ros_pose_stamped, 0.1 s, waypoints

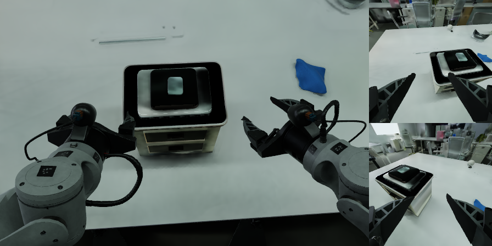R 491 -174 257, 74 40 -53, 48 -88 1, 79. L 482 137 288, 76 -11 -64, -14 -99 0, 80. Camera 216 10 879, 38 -4 -93, -5 -100 2
right_pose: {position: {x: 0.4906, y: -0.1742, z: 0.2572}, orientation: {x: -0.848, y: -0.217, z: -0.468, w: 0.117}}
right_gripper: {position: 0.0792}
left_pose: {position: {x: 0.4822, y: 0.1374, z: 0.2884}, orientation: {x: 0.903, y: -0.063, z: 0.424, w: 0.029}}
left_gripper: {position: 0.0800}

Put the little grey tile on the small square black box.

right_pose: {position: {x: 0.4907, y: -0.1746, z: 0.2574}, orientation: {x: -0.847, y: -0.220, z: -0.469, w: 0.121}}
right_gripper: {position: 0.0797}
left_pose: {position: {x: 0.4806, y: 0.1413, z: 0.2903}, orientation: {x: 0.904, y: -0.057, z: 0.423, w: 0.027}}
left_gripper: {position: 0.0804}
